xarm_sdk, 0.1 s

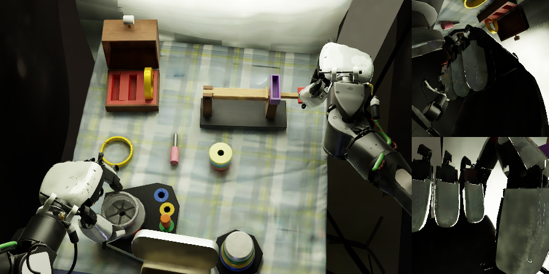R 557 -200 110, 33 66 -67, -89 45 0, 0, tips 43 84 63, 45 58 67, 27 75 4, 41 71 -10, 53 70 -27. L 304 134 83, 9 -63 -77, 99 14 0, 62, tips 16 -116 84, 16 -27 86, 19 -74 17, 37 -73 8, 51 -74 -6. Camera 11 -50 1016, 43 4 -90, 8 -100 0
right.set_servo_cartesian([557.4, -199.5, 109.8, -179.8, 47.8, -116.3])
right.set_gripper_position(0)
right.move_thumb(42.7, 83.7, 62.6)
right.move_index(45.1, 58.3, 67.1)
right.move_middle(26.8, 74.7, 4.2)
right.move_ring(41.4, 71.2, -10.3)
right.move_little(52.7, 69.5, -26.8)
left.set_servo_cartesian([304.2, 133.6, 83.4, 179.9, 39.6, 98.1])
left.set_gripper_position(555)
left.move_thumb(15.7, -115.6, 83.7)
left.move_index(16.2, -27.2, 85.8)
left.move_middle(19.2, -73.6, 17.3)
left.move_ring(36.8, -73.4, 8.1)
left.move_little(51.2, -74.5, -6.1)

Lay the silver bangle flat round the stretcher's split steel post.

right.set_servo_cartesian([557.5, -199.6, 109.7, -179.9, 47.9, -116.5])
right.move_thumb(42.9, 84.1, 62.6)
right.move_index(45.1, 58.6, 66.9)
left.set_servo_cartesian([304.5, 133.7, 80.1, 181.3, 40.3, 98.8])
left.set_gripper_position(426)
left.move_thumb(15.6, -115.9, 83.7)
left.move_index(16.2, -27.1, 85.8)
